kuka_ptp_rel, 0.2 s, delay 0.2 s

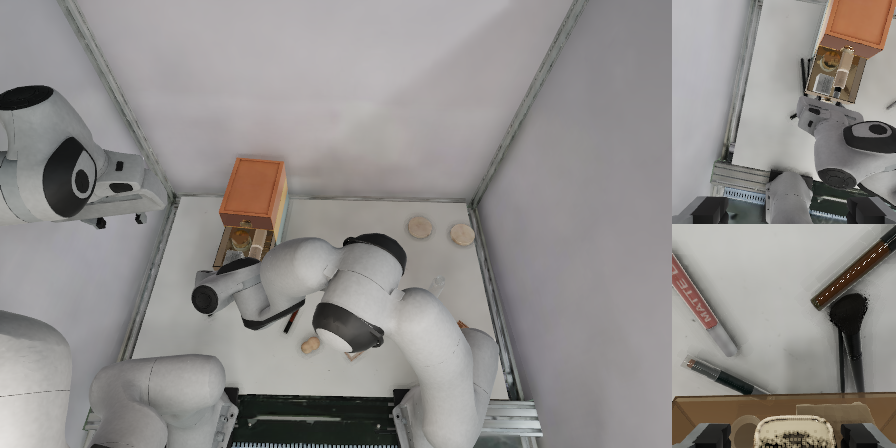R joints 63 35 -1 -109 -62 141 -16, 357 239 115, 60 -6 -80, 11 99 1, 56. L joints 6 -50 4 -128 3 78 44, 249 367 574, 0 0 -100, 18 -98 0, 61. Camera -165 -30 1181, 56 -2 -83, 0 -100 2

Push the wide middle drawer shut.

R: PTP_REL {A1 -2.78, A2 2.28, A3 0.13, A4 3.68, A5 0.69, A6 0.77, A7 -3.41}
R: GRIP(56.1)
L: GRIP(62.4)
